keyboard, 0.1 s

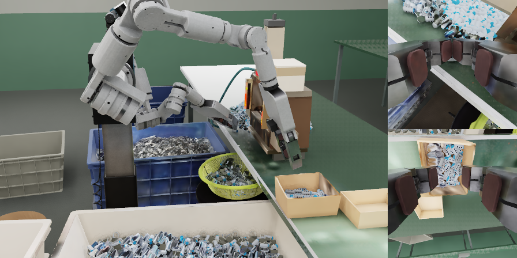R 332 593 1310, 33 93 13, -14 -8 99, 54. L 210 739 2062, 60 60 53, 72 -12 -68, 17. Camera 769, 0 34 94, 100 0 0

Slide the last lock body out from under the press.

R> x1 L> r1 w1 x1
